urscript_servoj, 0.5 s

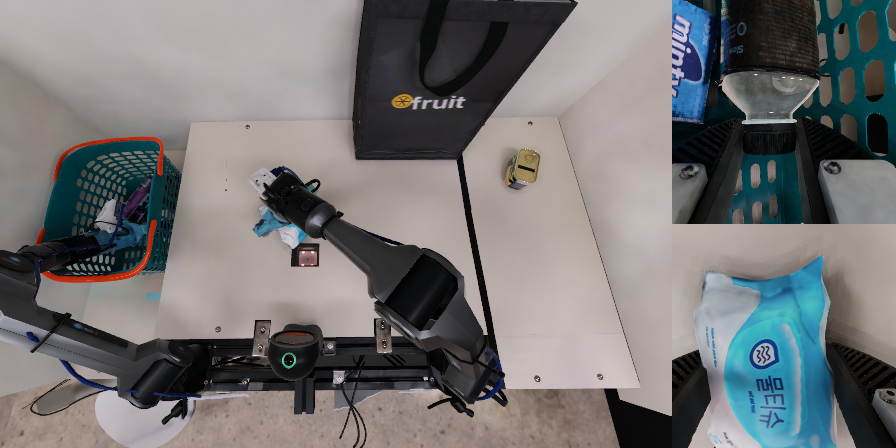R joints 47 125 -100 -2 55 10, 337 83 170, 20 18 -96, 65 -76 0, 75. L joints 51 138 -75 -58 56 87, 356 469 39, 50 -50 -71, -1 -82 57, 37. Camera 112 -43 812, 30 0 -95, -1 -100 0
servoj([0.8279, 2.1837, -1.7487, -0.0423, 0.9574, 0.1739]) # right
rq_move(49) # right
servoj([0.8832, 2.4046, -1.3162, -1.0170, 0.9751, 1.5251]) # left
rq_move(155) # left

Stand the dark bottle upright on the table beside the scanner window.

servoj([0.7736, 2.0423, -1.7278, -0.0283, 1.1139, 0.2066]) # right
rq_move(161) # right
servoj([0.9251, 2.2269, -1.3073, -0.9220, 1.0774, 1.3521]) # left
rq_move(255) # left
